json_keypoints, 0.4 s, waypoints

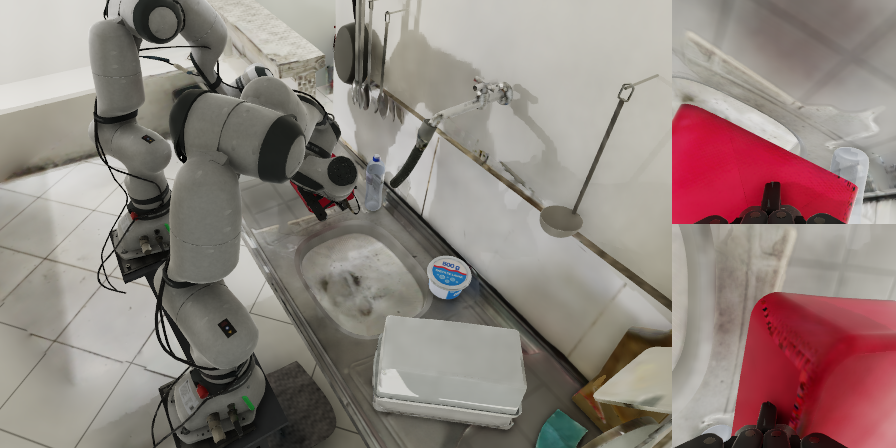R 481 59 146, 25 59 -77, -17 81 56, 0. L 497 244 150, 15 -76 -64, 86 41 -29, 0. Camera -22 -827 1052, 35 61 -71, 86 -51 -1
{"right": {"points": [450.7, -11.3, 238.4, 482.5, 50.8, 140.3, 479.0, 67.1, 151.5]}, "left": {"points": [478.7, 334.7, 226.7, 505.1, 248.1, 147.3, 487.9, 239.8, 153.1]}}

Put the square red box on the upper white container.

{"right": {"points": [394.0, -112.3, 300.9, 424.4, -49.5, 202.7, 421.3, -33.4, 214.1]}, "left": {"points": [430.0, 179.0, 269.1, 455.9, 87.8, 194.8, 439.2, 79.4, 201.9]}}
